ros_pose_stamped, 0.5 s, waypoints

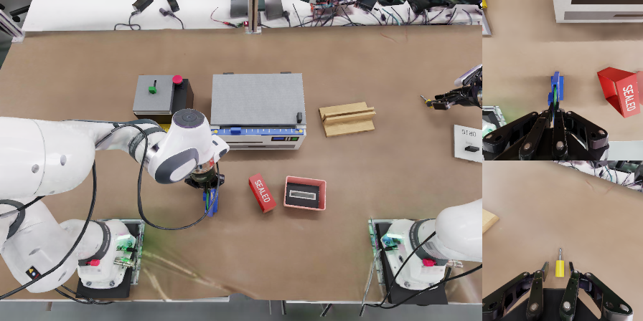R 545 -750 35, 41 28 -87, 57 -82 0, 46. L 161 166 118, -25 2 -97, -3 -100 -1, 4. Camera -14 35 938, 32 2 -95, 0 -100 -2
right_pose: {position: {x: 0.5454, y: -0.7496, z: 0.0346}, orientation: {x: -0.923, y: -0.287, z: -0.245, w: 0.077}}
right_gripper: {position: 0.0456}
left_pose: {position: {x: 0.1608, y: 0.1664, z: 0.1176}, orientation: {x: -0.992, y: 0.014, z: 0.128, w: 0.009}}
left_gripper: {position: 0.0038}

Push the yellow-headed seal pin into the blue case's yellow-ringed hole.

right_pose: {position: {x: 0.5458, y: -0.7525, z: 0.0218}, orientation: {x: -0.923, y: -0.287, z: -0.244, w: 0.077}}
right_gripper: {position: 0.0463}
left_pose: {position: {x: 0.1608, y: 0.1665, z: 0.1177}, orientation: {x: -0.992, y: 0.013, z: 0.127, w: 0.009}}
left_gripper: {position: 0.0000}
